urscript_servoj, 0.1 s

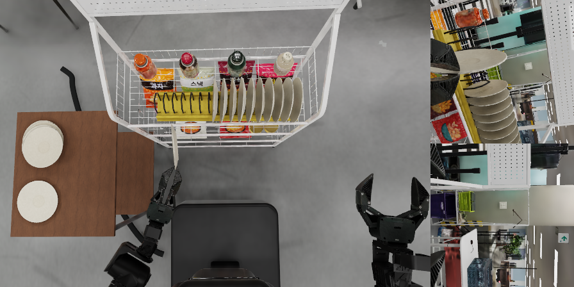R joints 85 -25 -43 -152 -48 -15 -10, 319 -410 365, 100 -10 -1, -10 -100 0, 94. L joints 50 32 -14 -120 0 -19 15, 324 157 131, 95 -31 -9, -32 -93 -17, 4. Camera 313 -10 1097, 10 3 -99, -1 -100 -4
servoj([1.4812, -0.4439, -0.7518, -2.6454, -0.8297, -0.2617, -0.1831]) # right
rq_move(0) # right
servoj([0.8669, 0.5590, -0.2448, -2.0997, 0.0066, -0.3246, 0.2550]) # left
rq_move(244) # left

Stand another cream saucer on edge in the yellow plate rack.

servoj([0.7526, 0.5785, -0.4021, -2.0961, 0.0447, -0.3463, 0.2688]) # left
rq_move(255) # left
